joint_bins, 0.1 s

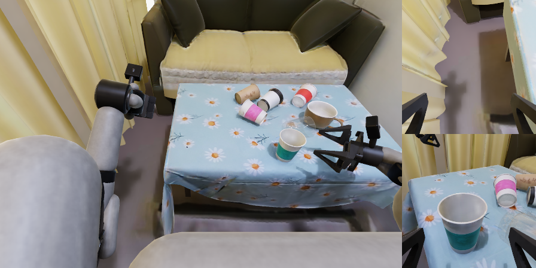R joints 15 92 -13 -106 69 -40 -53, 451 -291 106, 50 85 -13, 86 -51 2, 89. L joints -4 19 5 -130 6 80 -4, 589 274 134, 74 11 -66, -4 -98 -21, 89. Torso joints 320. Base. Camera 64 59 534, 70 0 -71, 0 -100 0

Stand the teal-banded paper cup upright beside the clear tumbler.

128 128 127 128 128 128 128 255 128 128 128 128 128 128 128 254 128 128 128 128
